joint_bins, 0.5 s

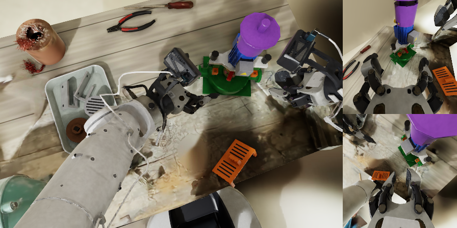R joints 61 -27 -38 -115 28 9 57, 430 -191 203, 41 40 -82, 59 -80 -9, 28. L joints -46 -81 69 -94 -26 -22 40, 512 -44 174, 35 -89 -28, -93 -36 -2, 101. Camera 344 107 703, 19 -11 -98, -31 -95 4

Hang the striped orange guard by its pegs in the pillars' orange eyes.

124 103 135 105 146 172 124 59 144 128 142 160 158 92 125 217
